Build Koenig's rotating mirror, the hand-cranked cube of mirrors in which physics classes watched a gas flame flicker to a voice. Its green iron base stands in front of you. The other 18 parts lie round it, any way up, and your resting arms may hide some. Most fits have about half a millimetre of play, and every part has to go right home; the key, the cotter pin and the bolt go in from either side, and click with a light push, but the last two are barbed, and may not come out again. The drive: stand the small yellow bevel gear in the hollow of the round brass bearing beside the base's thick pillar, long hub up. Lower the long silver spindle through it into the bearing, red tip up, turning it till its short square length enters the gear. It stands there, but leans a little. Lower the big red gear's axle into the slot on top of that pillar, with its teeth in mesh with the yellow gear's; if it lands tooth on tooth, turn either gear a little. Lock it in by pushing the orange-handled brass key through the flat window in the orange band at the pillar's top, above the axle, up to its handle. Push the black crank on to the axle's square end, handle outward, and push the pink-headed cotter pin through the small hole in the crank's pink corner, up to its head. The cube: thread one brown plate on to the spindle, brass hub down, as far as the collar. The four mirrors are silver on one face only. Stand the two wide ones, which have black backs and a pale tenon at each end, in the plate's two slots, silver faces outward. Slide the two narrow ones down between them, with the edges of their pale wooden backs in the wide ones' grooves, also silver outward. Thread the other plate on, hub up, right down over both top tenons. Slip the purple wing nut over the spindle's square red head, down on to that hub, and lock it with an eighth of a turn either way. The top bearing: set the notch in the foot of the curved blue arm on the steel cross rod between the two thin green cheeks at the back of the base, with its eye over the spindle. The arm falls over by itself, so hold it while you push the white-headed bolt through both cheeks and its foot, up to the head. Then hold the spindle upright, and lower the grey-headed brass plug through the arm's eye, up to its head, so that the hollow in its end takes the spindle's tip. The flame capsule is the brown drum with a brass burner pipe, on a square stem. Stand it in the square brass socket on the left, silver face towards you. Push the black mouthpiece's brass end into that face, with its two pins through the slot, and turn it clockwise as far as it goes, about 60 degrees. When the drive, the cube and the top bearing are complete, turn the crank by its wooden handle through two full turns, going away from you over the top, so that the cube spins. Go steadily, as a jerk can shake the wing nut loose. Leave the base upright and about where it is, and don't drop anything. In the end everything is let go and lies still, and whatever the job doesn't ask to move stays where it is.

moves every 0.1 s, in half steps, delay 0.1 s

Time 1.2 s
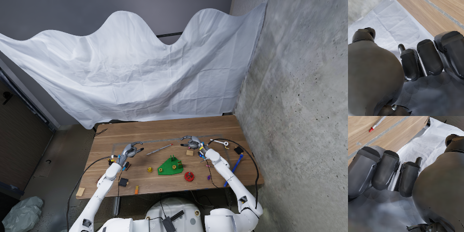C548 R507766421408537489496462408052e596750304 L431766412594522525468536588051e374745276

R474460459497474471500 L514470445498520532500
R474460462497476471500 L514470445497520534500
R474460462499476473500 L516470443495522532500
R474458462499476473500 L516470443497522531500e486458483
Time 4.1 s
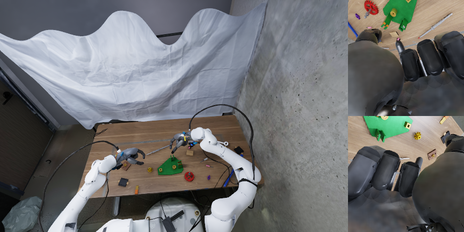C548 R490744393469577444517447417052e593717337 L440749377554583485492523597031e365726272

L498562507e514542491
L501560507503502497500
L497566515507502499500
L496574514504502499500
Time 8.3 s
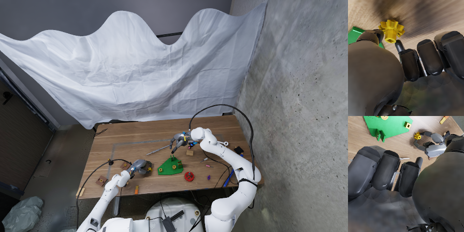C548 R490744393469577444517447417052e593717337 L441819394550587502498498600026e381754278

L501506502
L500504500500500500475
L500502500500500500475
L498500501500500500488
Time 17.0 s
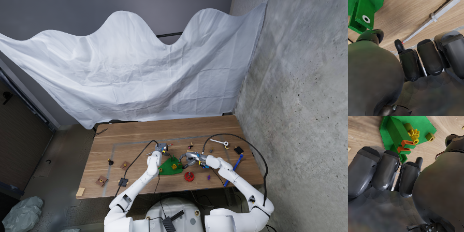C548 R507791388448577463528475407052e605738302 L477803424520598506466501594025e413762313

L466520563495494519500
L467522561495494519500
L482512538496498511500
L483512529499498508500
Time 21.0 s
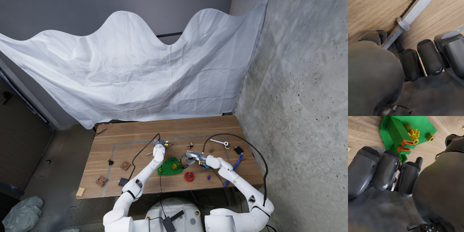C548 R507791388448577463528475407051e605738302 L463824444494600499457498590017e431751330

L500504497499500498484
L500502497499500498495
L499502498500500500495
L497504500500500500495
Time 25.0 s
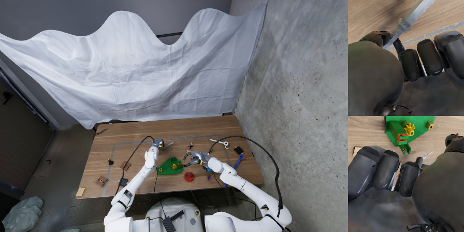C548 R512771382442577472496463407051e613723290 L470804434528596510460502592007e415761315

R496494501 L516456456512502464496
R497496500e492532496 L514456457514500463496
Re489538496 L513458456514500463496
R494494499 L515460455511502463496
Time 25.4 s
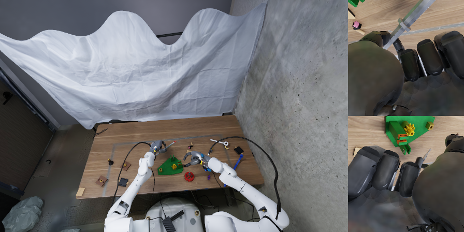C548 R512771382442576472496463407051e612728289 L475794426552584518462503593007e411768302

R496494501 L513460456511502463496
L511458460512500464496
Re492522499 L514460457512500464496
Re490526498 L516460456512500464496
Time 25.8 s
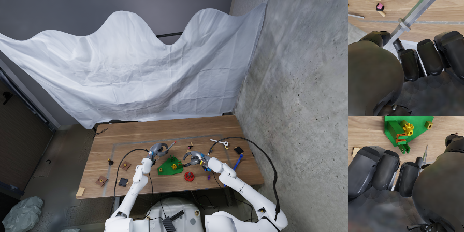C548 R512770382442576472496463407051e611731288 L480785418572566523465504594007e411772288

R494496499 L516460456511502463496
R497496500 L517460458511502463496
L516460459512500464496
L517462458512500464496
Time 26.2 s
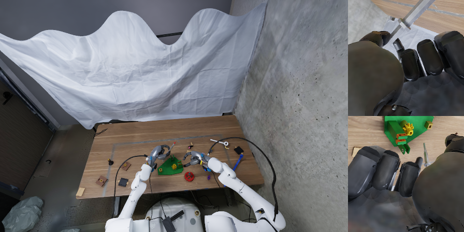C548 R512770382441576472496463407051e610734288 L484775410586542527469504595007e414774277

Re494514499 L517464458509502464496
Re494516499 L517466461509502467496
R497496500 L515470467509502470496
R497496500 L513480474507500477496
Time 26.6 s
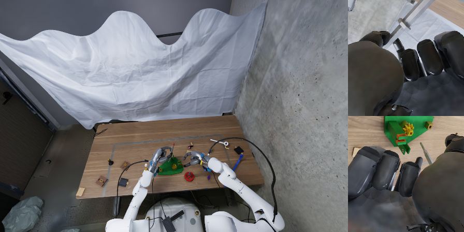C548 R512770382441576472496463407051e609736287 L488766402594518528471503596007e418775270

R498498501 L512492477505500481496
L514496476506502479496
L509502482503502485496
L505516491499500493496
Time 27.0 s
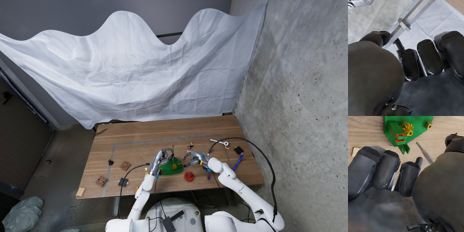C548 R512770382441576472496463407051e609736287 L491763398596503527473503596007e421776267

L502518496
L502522496
L500520497500500497496
L500514497
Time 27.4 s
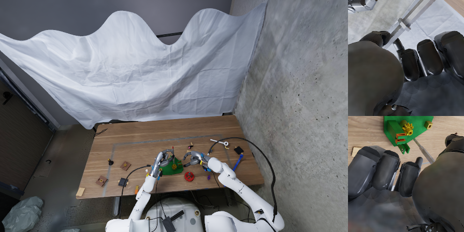C548 R511770382441576472496463407051e609736288 L491766397596500527473503596007e422776267

L500514500
Re496510501 L500512500
Re496510501 L500510500
L501504502
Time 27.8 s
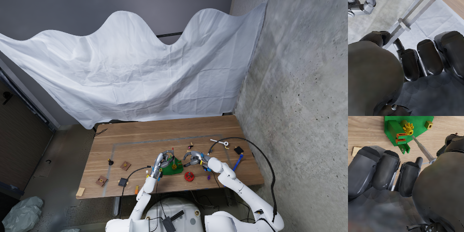C548 R512770382441576472496463407051e609736288 L491768397596499527473503596007e422776267

hold
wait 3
L499502498500494500496
L499504498498490501496
L500510497496488501496
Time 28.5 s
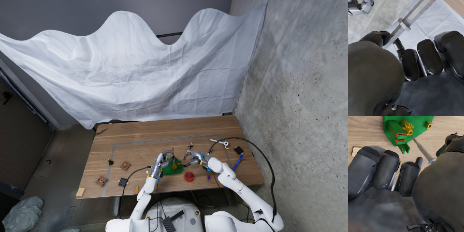C548 R512770382441576472496463407051e609737287 L491768397595500530470503595007e423776267

L499514496497486500496
L501514494497492500496
L502516496
L499514498
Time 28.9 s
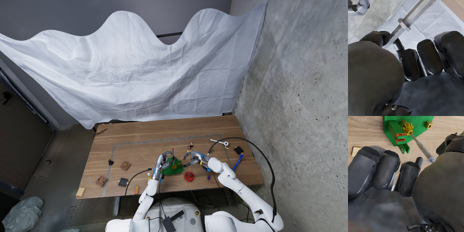C548 R512770382441576472496463407051e609737287 L491770397593500536464504593007e425776264

L499512498
L500512500
L500516500
L500512500
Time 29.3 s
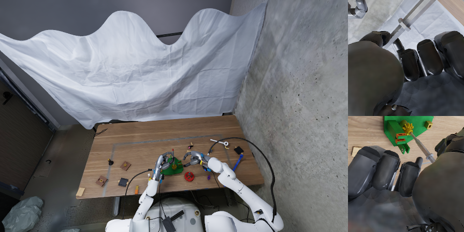C548 R512770382441576472496463407051e609737287 L491773396593501536464505593007e425776264

L500512500
L500512500
L500514500
L500514500
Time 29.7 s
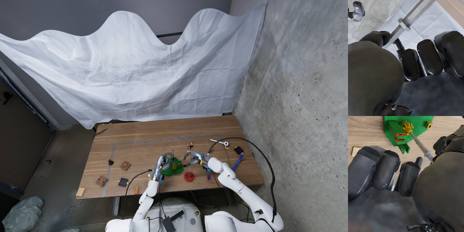C548 R512770382441576472496463407051e609737287 L491775396593501536464505593007e425776264

L500514500
L500514500
L500514500
L500514500
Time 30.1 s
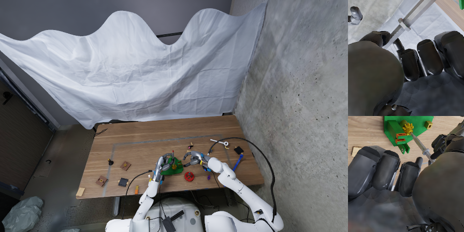C548 R512770382441576472496463407051e609737287 L491778396593501536464505593007e425776265

L500514500
L500514500
L500514500
L500512500
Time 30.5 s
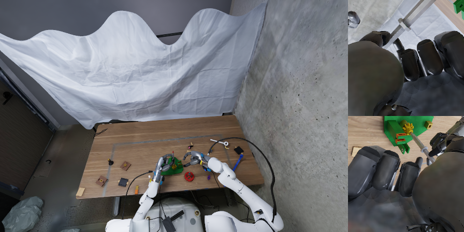C548 R512770382441576472496463407051e609737287 L491780396593501536464505593007e425776266

L500512500
L500516500
L500518500
L500518500
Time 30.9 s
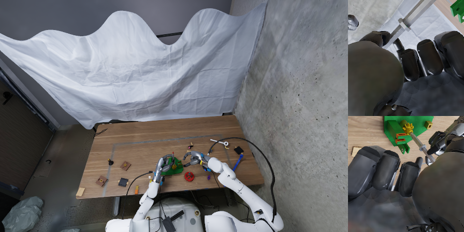C548 R512770382441576472496463407051e609737287 L491782396593500536464505593007e426776267

L500516500
L500514500
L498512501
L498510501
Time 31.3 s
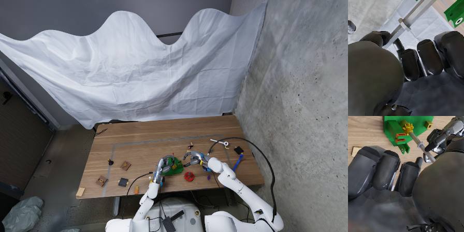C548 R512770382441576472496463407051e609737287 L491785396593501536464505593007e426776268

L500510500
L500508500
L500504500
L501504502
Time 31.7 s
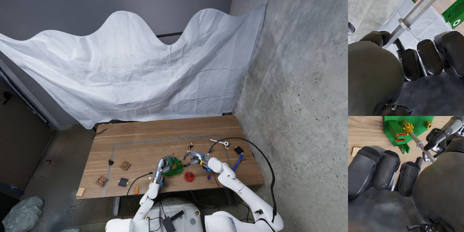C548 R512770382441576472496463407051e609737287 L491786396593500536464505593007e426776269

L501504502
L500504500
L500504500
L500504500
L500504500
L500504500
L500504500
L500504500
L500504500
L498504501
L500504500
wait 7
L500500500
hold
hold
hold
L499500498500500500515
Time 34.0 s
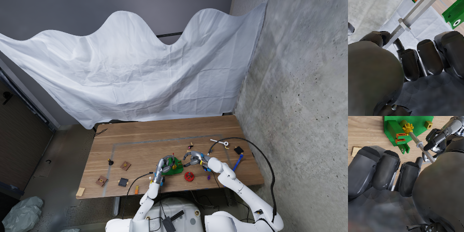C548 R512770382441576472496463407051e609737287 L491786397593501536464505593007e426776269

L499500498500500500515
L499500498500500500511
L500494500
L500494500
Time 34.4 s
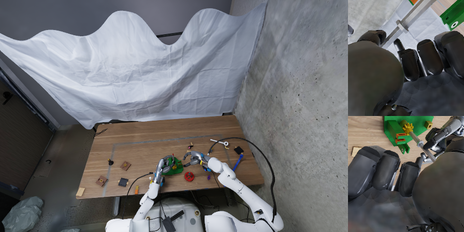C548 R512770382441576472496463407051e609737287 L491787396593501536464505593018e426776269

L500494500
L500492500
L500492500
L500492500
L500492500
L500492500
L500492500
L500492500
L498494501
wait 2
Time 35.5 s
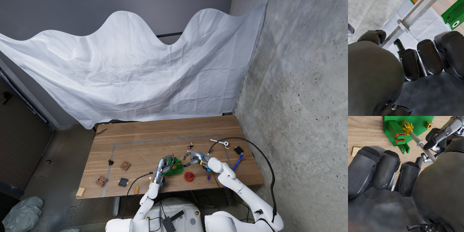C548 R512770382441576472496463407051e609737287 L491786396593501536464505593018e426776269

hold
R502504499503496497472 L492498499
R503508500505494493472 L485498497
R509522498508486491491 L464500491
R512528498513480487500 L446504484
